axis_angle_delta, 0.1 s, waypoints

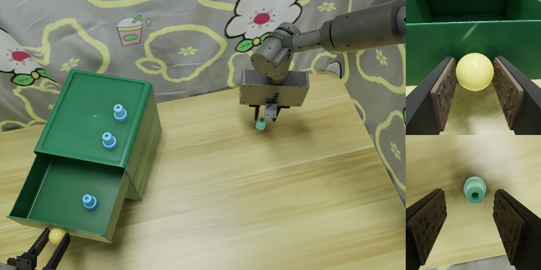R 581 -203 63, 0 -1 -100, 27 96 -1, 39. L 333 302 196, 81 -40 -42, -44 -90 0, 31. Camera 132 64 897, 45 -10 -89, -22 -98 0

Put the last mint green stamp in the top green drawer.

right position: -0.1 0.0 -2.4; rotation: 0.11 0.09 0.99 0.4; gripper: 4.0
left position: 0.0 0.0 0.0; rotation: 0.91 0.05 -0.40 0.3; gripper: 2.0
